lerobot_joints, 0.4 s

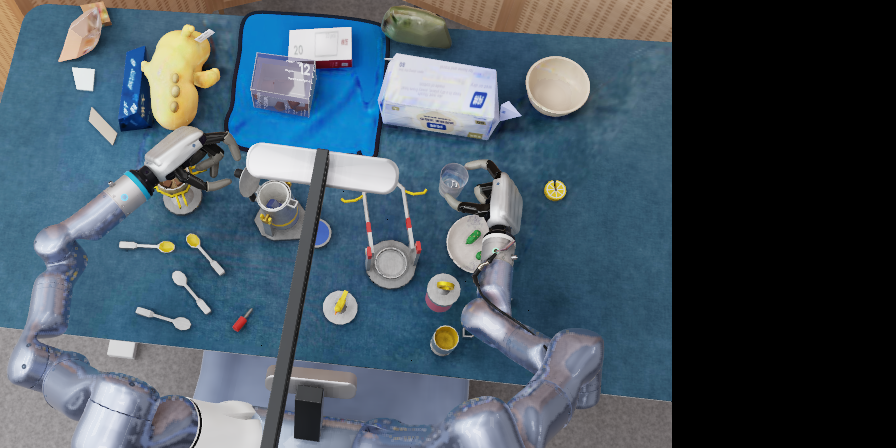R joints 34 -106 28 -63 -50 52 15, 518 -216 57, 46 87 -19, 88 -47 0, 62, tips -19 88 130, -31 143 139, -27 82 75, -44 82 67, -61 88 57. L joints -16 -105 -88 -54 31 -51 67, 448 188 185, -24 -97 0, 94 -24 23, 33, tips 33 92 116, 58 127 135, 54 83 87, 90 89 99, 80 91 59. Camera -82 -48 1505, 32 3 -95, 11 -99 0
{"right_j1.pos": 34.2, "right_j2.pos": -105.6, "right_j3.pos": 28.0, "right_j4.pos": -62.7, "right_j5.pos": -50.1, "right_j6.pos": 52.1, "right_j7.pos": 15.3, "right_grip.pos": 59, "right_thumb_x.pos": -19.3, "right_thumb_y.pos": 87.6, "right_thumb_z.pos": 129.6, "right_index_x.pos": -30.8, "right_index_y.pos": 142.5, "right_index_z.pos": 138.9, "right_middle_x.pos": -27.0, "right_middle_y.pos": 81.7, "right_middle_z.pos": 74.5, "right_ring_x.pos": -44.1, "right_ring_y.pos": 82.4, "right_ring_z.pos": 67.5, "right_little_x.pos": -60.5, "right_little_y.pos": 87.9, "right_little_z.pos": 56.7, "left_j1.pos": -15.9, "left_j2.pos": -105.4, "left_j3.pos": -88.0, "left_j4.pos": -54.4, "left_j5.pos": 30.6, "left_j6.pos": -50.7, "left_j7.pos": 67.4, "left_grip.pos": 32, "left_thumb_x.pos": 32.9, "left_thumb_y.pos": 92.4, "left_thumb_z.pos": 115.8, "left_index_x.pos": 58.4, "left_index_y.pos": 126.6, "left_index_z.pos": 134.6, "left_middle_x.pos": 54.2, "left_middle_y.pos": 82.8, "left_middle_z.pos": 86.7, "left_ring_x.pos": 90.1, "left_ring_y.pos": 89.1, "left_ring_z.pos": 99.4, "left_little_x.pos": 80.3, "left_little_y.pos": 90.8, "left_little_z.pos": 58.9}

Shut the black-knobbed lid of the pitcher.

{"right_j1.pos": 31.8, "right_j2.pos": -96.1, "right_j3.pos": 28.7, "right_j4.pos": -77.4, "right_j5.pos": -43.1, "right_j6.pos": 51.8, "right_j7.pos": 8.3, "right_grip.pos": 41, "right_thumb_x.pos": -18.3, "right_thumb_y.pos": 91.9, "right_thumb_z.pos": 126.1, "right_index_x.pos": -31.4, "right_index_y.pos": 137.3, "right_index_z.pos": 138.7, "right_middle_x.pos": -27.0, "right_middle_y.pos": 81.7, "right_middle_z.pos": 74.5, "right_ring_x.pos": -44.1, "right_ring_y.pos": 82.4, "right_ring_z.pos": 67.5, "right_little_x.pos": -60.5, "right_little_y.pos": 87.9, "right_little_z.pos": 56.7, "left_j1.pos": -15.9, "left_j2.pos": -105.4, "left_j3.pos": -88.0, "left_j4.pos": -54.4, "left_j5.pos": 30.6, "left_j6.pos": -50.7, "left_j7.pos": 67.4, "left_grip.pos": 30, "left_thumb_x.pos": 32.9, "left_thumb_y.pos": 92.4, "left_thumb_z.pos": 115.9, "left_index_x.pos": 58.4, "left_index_y.pos": 126.8, "left_index_z.pos": 134.7, "left_middle_x.pos": 54.2, "left_middle_y.pos": 82.8, "left_middle_z.pos": 86.7, "left_ring_x.pos": 90.1, "left_ring_y.pos": 89.1, "left_ring_z.pos": 99.4, "left_little_x.pos": 80.3, "left_little_y.pos": 90.8, "left_little_z.pos": 58.9}
